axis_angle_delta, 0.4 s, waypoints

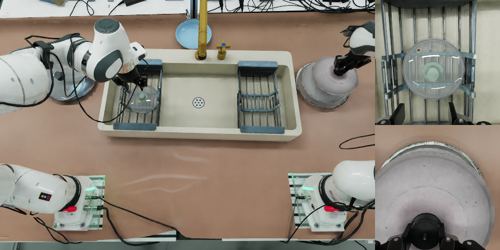R 509 -642 165, -1 0 -100, -4 -100 0, 37. L 419 267 188, -1 1 -100, -5 -100 -1, 58. Camera -38 30 1035, 32 1 -95, 0 -100 -2

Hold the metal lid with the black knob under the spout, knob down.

right position: -1.0 4.0 7.0; rotation: 0.49 -0.87 -0.11 0.7; gripper: 0.0
left position: -0.1 0.1 0.0; rotation: -0.99 -0.13 0.05 0.3; gripper: 5.8
